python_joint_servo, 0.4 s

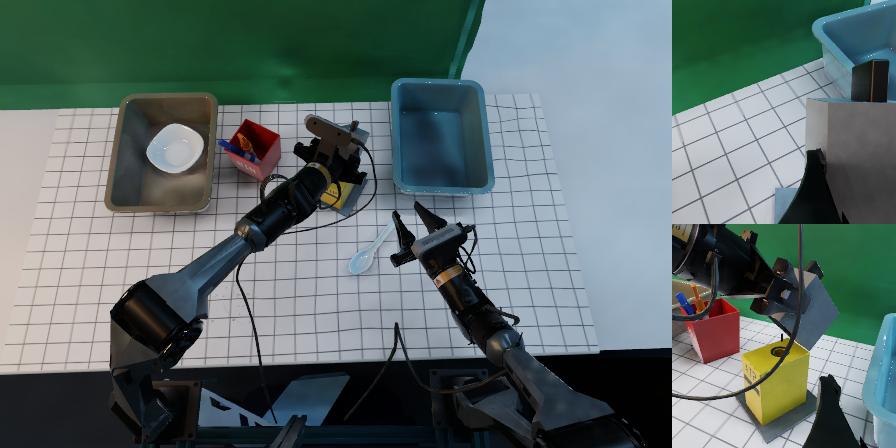R joints 8 75 -17 -18 -47 12, 329 -181 190, 90 41 -13, 42 -91 0, 39. L joints -40 116 -97 32 19 -36, 473 -67 182, 73 -41 -54, -49 -87 0, 48. Camera 73 -32 878, 33 -2 -94, -3 -100 1
right.servo_j([0.147, 1.310, -0.302, -0.321, -0.815, 0.203])
right.gripper.move(0.039)
left.servo_j([-0.702, 2.033, -1.686, 0.554, 0.339, -0.632])
left.gripper.move(0.048)

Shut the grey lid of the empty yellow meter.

right.gripper.move(0.040)
left.servo_j([-0.717, 2.011, -1.567, 0.501, 0.385, -0.606])
left.gripper.move(0.047)
